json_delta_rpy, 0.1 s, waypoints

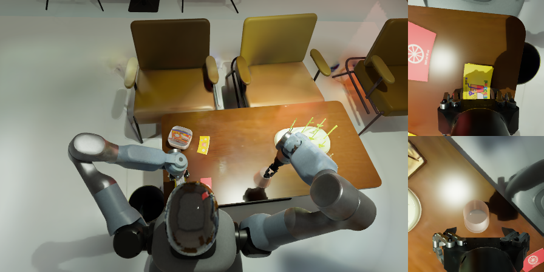R 330 -364 155, 6 8 -100, -77 64 0, 99. L 334 86 11, 12 2 -99, -20 98 0, 59. Camera -95 -15 1231, 50 -2 -87, -1 -100 2

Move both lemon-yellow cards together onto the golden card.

{"right": {"position": {"x": 0.0, "y": -0.4, "z": -0.3}, "rotation": {"roll": 0.8, "pitch": -0.2, "yaw": 0.0}}, "left": {"position": {"x": -0.6, "y": 1.0, "z": -0.5}, "rotation": {"roll": 0.1, "pitch": -0.3, "yaw": -0.5}, "grip": 0.48}}
